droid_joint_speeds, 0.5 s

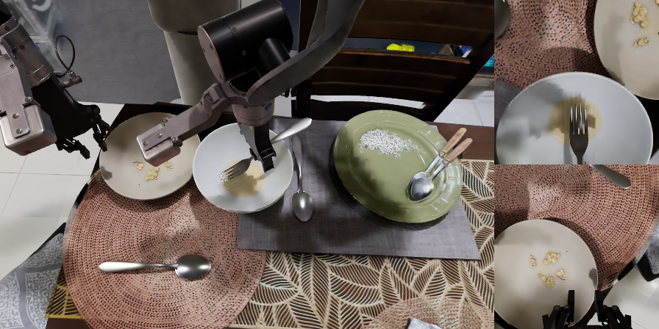R joints 82 65 -98 -128 132 43 -52, 329 -160 119, 23 20 -95, 43 -90 -8, 24. L joints -109 28 128 -107 -120 63 18, 325 123 95, -6 8 -100, -88 -47 1, 6. Camera 585 92 552, -46 3 -89, 1 100 3

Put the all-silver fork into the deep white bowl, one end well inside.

[0.00, 0.00, 0.00, 0.00, 0.00, 0.00, 0.00, 0.67, -0.08, -0.22, 0.17, 0.12, -0.04, -0.06, -0.15, 1.00]
